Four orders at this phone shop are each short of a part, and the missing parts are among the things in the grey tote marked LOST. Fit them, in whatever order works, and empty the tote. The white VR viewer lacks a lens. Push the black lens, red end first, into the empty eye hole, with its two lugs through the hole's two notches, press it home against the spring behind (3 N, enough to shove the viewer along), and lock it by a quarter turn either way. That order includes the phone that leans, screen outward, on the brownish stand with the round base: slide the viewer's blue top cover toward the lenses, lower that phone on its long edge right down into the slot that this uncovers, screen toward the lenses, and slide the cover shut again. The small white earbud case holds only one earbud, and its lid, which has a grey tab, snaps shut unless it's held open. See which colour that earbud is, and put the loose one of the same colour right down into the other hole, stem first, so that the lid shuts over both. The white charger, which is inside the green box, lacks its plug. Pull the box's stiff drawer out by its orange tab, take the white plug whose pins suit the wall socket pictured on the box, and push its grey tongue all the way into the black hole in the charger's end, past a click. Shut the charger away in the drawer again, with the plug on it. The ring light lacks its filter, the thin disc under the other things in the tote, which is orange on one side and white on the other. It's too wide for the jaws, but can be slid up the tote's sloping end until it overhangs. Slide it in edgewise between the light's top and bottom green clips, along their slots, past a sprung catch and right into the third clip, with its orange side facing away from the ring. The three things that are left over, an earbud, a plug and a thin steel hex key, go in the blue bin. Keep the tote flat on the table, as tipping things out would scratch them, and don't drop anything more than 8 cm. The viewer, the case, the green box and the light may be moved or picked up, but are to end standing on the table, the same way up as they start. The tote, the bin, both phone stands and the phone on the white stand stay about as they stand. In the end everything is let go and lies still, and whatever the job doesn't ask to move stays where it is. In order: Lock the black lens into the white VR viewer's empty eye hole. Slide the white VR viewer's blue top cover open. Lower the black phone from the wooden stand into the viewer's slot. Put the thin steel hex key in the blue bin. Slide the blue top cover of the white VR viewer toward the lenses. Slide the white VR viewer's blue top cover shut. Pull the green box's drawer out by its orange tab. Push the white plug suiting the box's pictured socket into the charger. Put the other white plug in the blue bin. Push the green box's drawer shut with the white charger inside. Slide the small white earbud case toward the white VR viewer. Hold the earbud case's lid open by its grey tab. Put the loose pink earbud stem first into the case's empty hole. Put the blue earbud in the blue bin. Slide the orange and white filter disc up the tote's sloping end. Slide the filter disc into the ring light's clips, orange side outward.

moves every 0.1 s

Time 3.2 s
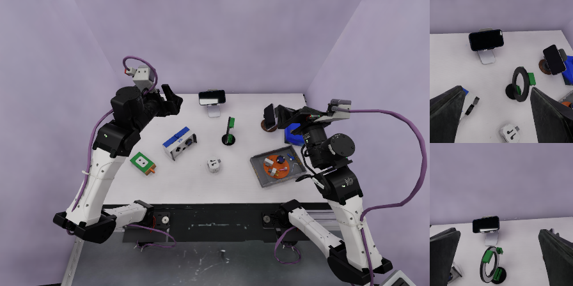C559 R567618362486484598596524517087 L466627378533522592592472474064

R500533496484491494500 L499548507483508505489
R500533496484491494500 L498549507482509505485
R499532496484491494500 L498548506483509505485
R499531498485491494500 L497544506484509505489
R500534500484491493500 L497547505484509506485
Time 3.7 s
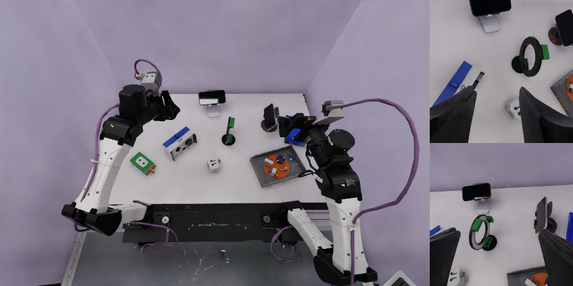C559 R570631362482506598596521516087 L464644381538543582592470474043

R501535501484491492500 L496548505483509506485
R501532500485492492500 L496545505484509506489
R502531499486492491500 L495547505484509506485
R503531499486492491500 L495548505483509506485
R505528499487493491500 L495544503485509505489
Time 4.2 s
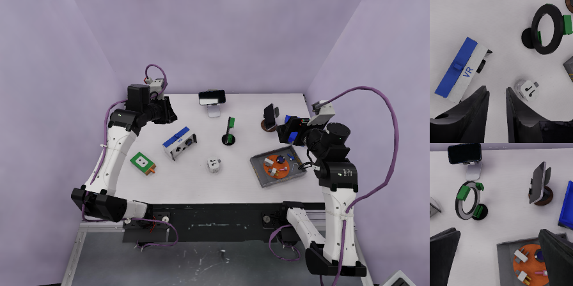C559 R572646363478529593597517517087 L462661385540561568592469474017

R506529500486493491500 L494546504484509505490
R506530500486492491500 L493546504484509505491
R506528500487493492500 L494543503484509505494
R507529500487493492500 L493544503484509505494
R507530500487493491500 L493542503484510505494
